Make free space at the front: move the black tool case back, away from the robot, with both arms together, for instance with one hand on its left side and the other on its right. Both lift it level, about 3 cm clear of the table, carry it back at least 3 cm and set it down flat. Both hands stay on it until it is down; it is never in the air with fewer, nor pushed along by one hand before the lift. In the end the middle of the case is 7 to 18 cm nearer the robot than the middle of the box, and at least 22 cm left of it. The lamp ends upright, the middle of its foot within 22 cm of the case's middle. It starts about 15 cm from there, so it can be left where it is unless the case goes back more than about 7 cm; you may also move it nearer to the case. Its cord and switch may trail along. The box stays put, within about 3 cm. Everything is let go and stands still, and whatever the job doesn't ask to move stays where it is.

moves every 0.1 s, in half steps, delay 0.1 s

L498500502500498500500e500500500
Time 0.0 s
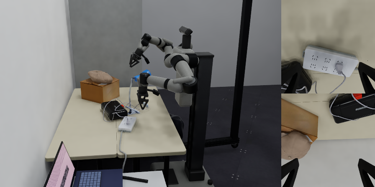C520 R481626741445583493508497400089e559602813 L504675655496600501508501400088e571618602

L493498505504494500500e498502502
L487498509508486499500e496504502
L478494516512478497500e494506503
L470492521517472496500e489508505
L461488526521466496500e487510507
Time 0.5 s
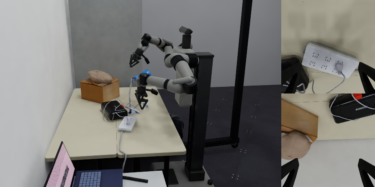C520 R481626741445583493508497400089e559602813 L501675657498600506520506402088e570619602

L453486527522460496500e487510507
L449486527522458496500e485510509
L447486527525456494500e483510508
L441484524525452492500e481512510
L436486520525448492500e479512512
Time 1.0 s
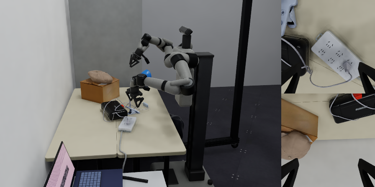C520 R481626741445583493508497400089e559602813 L490673662497597523555521419088e567622604

L434486517525446492500e479510512
L434490513525446490500e477510512
L437492510523448488500e475510514
L437496504519448488500e475510514
L442498500517448488500e475508514
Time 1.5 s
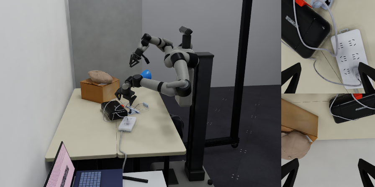C520 R481626741445583493508497400089e559602813 L474672665491592538588526460088e562625607

L448502499517450488500e475506514
L454506497513452487500e475506514
L460510494512454485500e474504515
L468510495510458485500e475504514
L475510493505462486500e477502514
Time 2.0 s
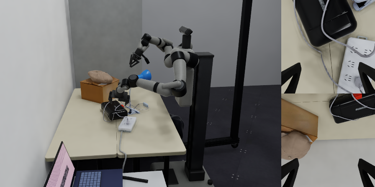C520 R481626741445583493508497400089e559602813 L464675663484589543599515505088e556626610

L480510496505466486500e478502514
L484510496505472488500e481500512
L488510495503476490500e483500510
L492508497501480490500e485500509
L494506499501486494500e487500507
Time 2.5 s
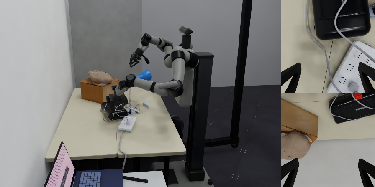C520 R481626741445583493508497400089e559602813 L460679660483590540595503532088e552627613

L496500504500492498500e491498505
L498498504e496498502
L498498504
L496496504
L496498504
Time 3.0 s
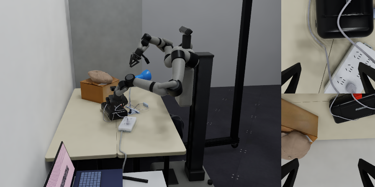C520 R481626741445583493508497400089e559602813 L460679660483591539593502537088e551627614

L498498502
hold
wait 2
R498500502e500500500
R491504507500502500500e500502500
R482508516498506500500e502502502
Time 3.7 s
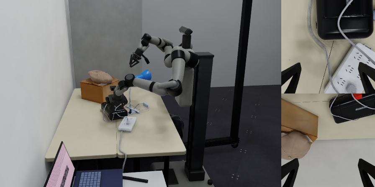C520 R481626741445583493508497400089e559602813 L460679661483590539593502537088e550627614

R471512527498510502500e502504504
R464510535496510504500e504506504
R460510538496510504500e504508504
R457520544496512504500e504508504
R453524551496514504500e503510506
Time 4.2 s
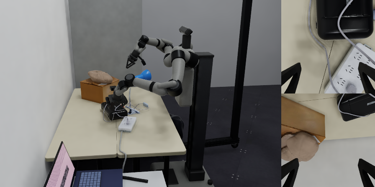C520 R474631749444583496499495400089e559604814 L460679661483590539593502537088e550627614

R452528553496514504500e503512506
R453528551493514505500e501514506
R454536556494514503500e501518506
R459542552494512503500e499520506
R459542546494510503500e498522504
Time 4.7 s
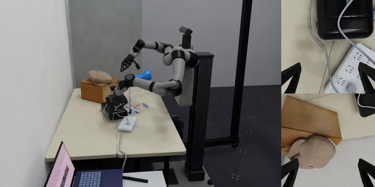C520 R463643763444583500488492401089e560608815 L460679661483590539593502537088e550627614

R464544535493508505500e498524502
R470544521493504505500e496524500
R475550510494500503500e494526497
R482558500494498501500e492526495
R483550488494496503500e492526495
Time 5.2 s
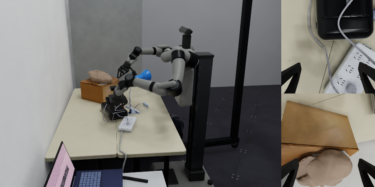C520 R457659770444583499483488402089e559614815 L460679661483590539593502537088e550627614

R486552478494494503500e491524493
R489552469494490503500e489524491
R494548461494488503500e487524491
R497542451494486503500e487522489
R502538444494486503500e485520488
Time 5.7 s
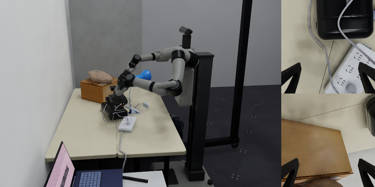C520 R457675762445583491492484402089e556620813 L460679661483590539593502537088e550627614

R504532442496484504500e485518488
R506526442495484506500e485514488
R508522442496484504500e487512489
R509518447496484504500e487512489
R507512452496486504500e489510491
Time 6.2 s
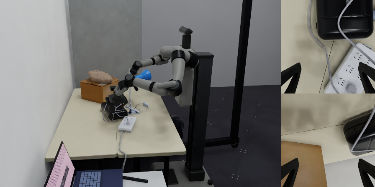C520 R461685748447582480506481402089e553624810 L460679661483590539593502537088e550627614

R506510464498490504500e491506493
R505506472498492502500e493504493
R500500484e494502495
R495498493e496502498
R496500500
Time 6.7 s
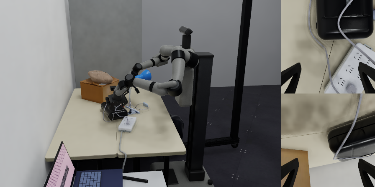C520 R463687740447581475514479403089e552625809 L460679661483590539593502537088e550627614

hold
hold
hold
R496504502500500502460 L500510504500500500460
R494508499500500500460 L497520508500500500460
R488516499500500500460 L498534516502502498465
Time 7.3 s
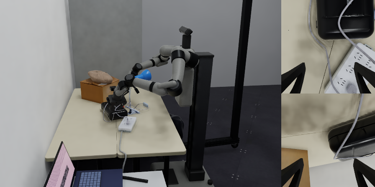C520 R462688740447581475514479403064e551626808 L460680661483590539593501538065e550627614

R484518498500500500460 L498542522502502500485
R480522498498500500462 L498552522
R480526496498500500478 L502560524
R477532494 L502560522
R475532489 L500556522
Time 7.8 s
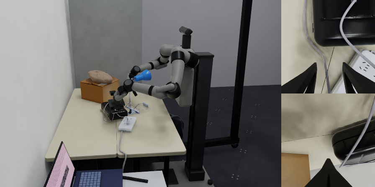C520 R458694741447581475513479403000e550632805 L458690665483590540593501537039e549632618

R473530489 L502552520
R473526489 L504548519
R477520488 L502538518
R483516486 L502532520
R490506481 L500518522
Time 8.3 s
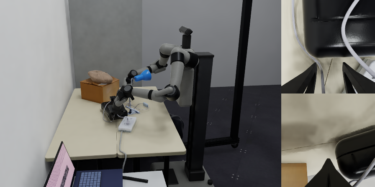C520 R452701739447581475513479403000e546638799 L458701669483590540593501537039e548637622

R496504479498496500500 L502512522502502500500
R501496474496496500500 L505504529504504498500
R507492469492494499500 L510500541508508499500
R513488455488492499500 L513496554510510497500
R516484441484490498500 L515492566512514497500
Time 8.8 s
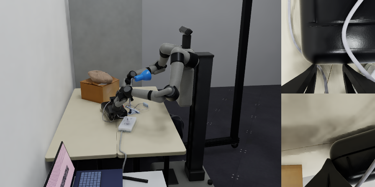C520 R451702737447581475514479403000e545639797 L457702670482590540593502537039e547638624

R515476431482488500500 L516488576516516500500
R516468419478488502500 L519482586518518500500
R514454421478488502500 L517470586518516500500
R512440421478486502500 L516456584518516500500
R514426421478486502500 L516444584516518500500
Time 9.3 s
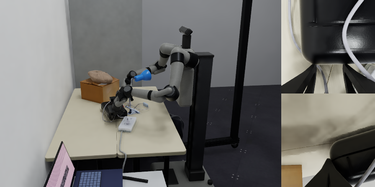C520 R451702737447581475514479403000e545639797 L457702670482590539593502538040e547638624

R512416421478488504500 L516436582518518500500
R512418421478488504500 L516438582518518500500
R514428423479486504500 L518446582518518498500
R514442423479486504500 L520460582518518498500
R514450423478486502500 L518466582518520500500
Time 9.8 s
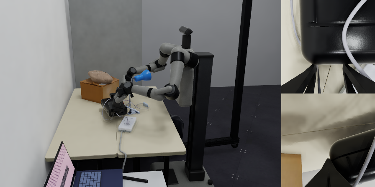C520 R451694737447581475515479403000e544636799 L457695670482590539592502538040e547636622

R514456423478488502500 L518472584518520500500
R514456425478488502500 L518472584518520498500
R514458425478488502500 L517470586518518498500
R514458425478488504500 L517472586518518500500
R514458425479488504500 L517474586518518500500
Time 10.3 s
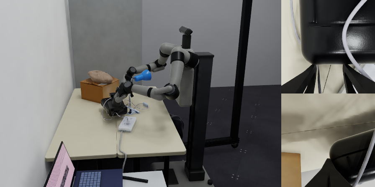C520 R451694736447581474515479403000e544636799 L457695670482590539593502538040e547635622

R514458425479488504500 L517472586518520500500
R504458422479488504500 L509472587518520500500
R494456419478488504500 L499470588520520500500
R484458416478488502500 L487470587520520500500
R481456414478486504500 L481468587518520500500
R481456410478486504500 L481466585518520502500
R485456410478486504500 L481464585518520502500
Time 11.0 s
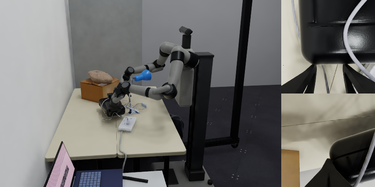C520 R446694736447581475514480403000e541637796 L453695669482590539593502538040e544635624

R493464411478486504500 L489474587518520502500
R499472411478486504500 L495482590518520502500
R505486412476486502500 L503494591518518502500
R509492410476486502500 L505502591520518502500
R511482413476486502500 L505492593520518502500
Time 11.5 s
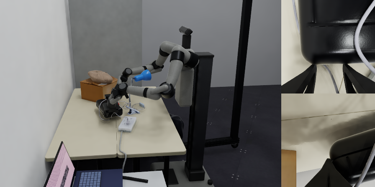C520 R442696735446581475514480403000e538638793 L449697669483590539593502538040e541635627

R513478413476486502500 L507490589518518502500
R513478415476486504500 L507488587516516504500
R514482417478488502500 L507490585516516502500
R518484419478488500500 L509492585516516502500
R516482421480488500500 L510490583516516502500
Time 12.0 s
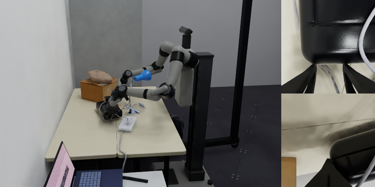C520 R442700735447581475514480403000e538639791 L449701669482590539593502537040e541637628

R514476423480488502500 L509484585516516502500
R512476425478488502500 L508484581516516502500
R512476425478488502500 L508484579516516502500
R513480427480490500500 L508486577516516502500
R515482429482490500500 L510488577516514500500
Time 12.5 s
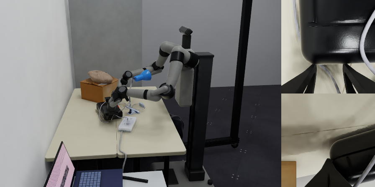C520 R442702735447581475515480403000e538640791 L449702669482590539593502537040e541637628

R517484431482490498500 L510490575514514499500
R517484431482490498500 L512490576514514499500
R517484431482490498500 L512492576514514499500
R517484431482490498500 L512490576514514499500
R517484431482490498500 L512490576514514499500
R517484431482490498500 L512490576514514499500
R517484429482490498500 L512490576514514499500
R517484431482490498500 L512490576514514499500
R517484431482490498500 L512490576514514499500
R511490451486494499500 L510496559510510499500
R507494471490496499500 L508500541506506499500
R503498486494498499500 L505502527504504498500
R500502502498500500500 L505506513500502498500
R503500510 L506504503
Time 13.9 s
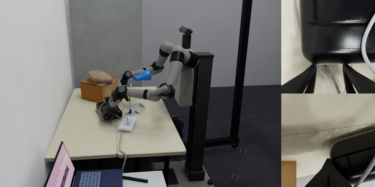C520 R442702735447581475515479403000e538640791 L448702669482590539593502537040e541637629

R504498517500502500500 L507502495500502498500
R516484518 L507476489
R526468517 L506452482
R540456522 L505420474
R549450529 L499394470
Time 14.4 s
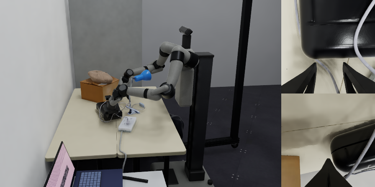C520 R444698737447580473515478404000e540638795 L450699668483590540593501536040e542636627

R547446529 L497384470
R541448530 L501392474
R531456527 L504414482
R524462523 L503428486
R515484512 L503458492
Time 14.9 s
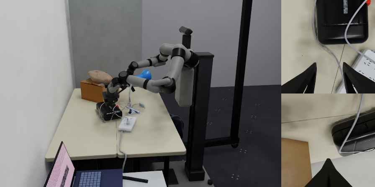C520 R454683743446580473515478404000e548626807 L449673662483590540593501536040e542624619

R507496507 L502482496
R504502502 L506498499
R504502498 L506500499
hold
hold
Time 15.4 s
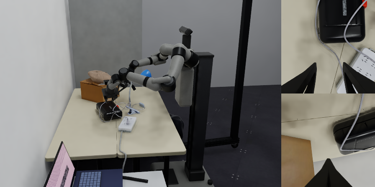C520 R455682744447580474514479403000e548623808 L449669661483590540593502536040e542622618

hold
hold
hold
hold
hold
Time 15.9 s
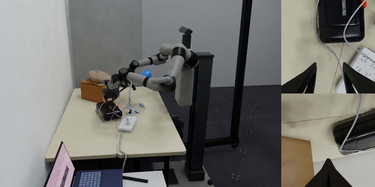C520 R456682744447581474514479403000e549623808 L449669661483590540593501536040e542622618

hold
hold
hold
hold
hold
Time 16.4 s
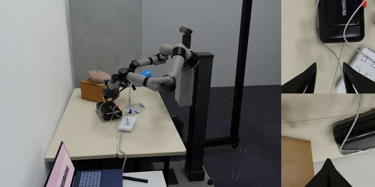C520 R456682744447581474514479403000e549623808 L449669661483590540593501536040e542622618

hold
hold
hold
hold
hold
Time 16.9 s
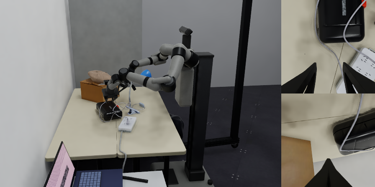C520 R456682744447581474514479403000e549623808 L449669661483590540593501536040e542622618

done
